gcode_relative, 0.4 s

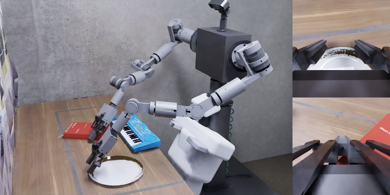R 737 -5 32, 65 25 -72, 36 -93 0, 0. L 817 321 46, 59 -9 -81, -15 -99 0, 67. Camera 1032 1670 878, -33 -88 -34, -94 35 0

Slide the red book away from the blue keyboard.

T1 G91 G1 X-15.1 Y-24.9 Z2.9 A-1.3 B2.6 C-4.9 S0.0
T2 G91 G1 X15.7 Y-2.5 Z-24.8 A0.2 B0.5 C0.1 S67.9
